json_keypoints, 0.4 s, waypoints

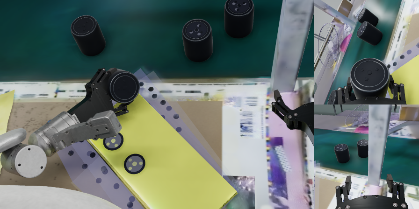R 363 -328 183, 94 25 -24, 27 -96 2, 71. L 442 31 91, 78 -56 -29, -55 -36 -75, 70. Camera -19 -197 832, 48 16 -86, 6 -99 -15
{"right": {"points": [250.6, -358.2, 211.9, 350.8, -284.1, 181.6, 375.0, -371.3, 183.7]}, "left": {"points": [348.4, 98.3, 126.2, 417.2, 15.0, 57.1, 466.3, 47.9, 125.1]}}

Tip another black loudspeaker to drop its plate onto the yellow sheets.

{"left": {"points": [412.1, 87.9, 129.2, 491.7, 10.2, 77.9, 520.7, 35.1, 108.7]}}
